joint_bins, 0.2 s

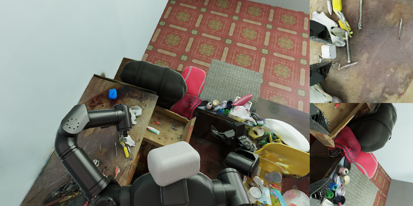R joints 19 -6 -28 -152 18 69 59, 374 -346 120, 79 19 -59, 24 -97 1, 92. L joints 64 143 46 -113 -110 -59 20, 386 233 26, -2 10 -99, 99 12 -1, 38. Camera 31 53 1198, 42 -2 -91, -6 -100 -1

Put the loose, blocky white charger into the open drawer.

128 128 128 128 128 128 128 255 128 128 128 128 128 128 128 0
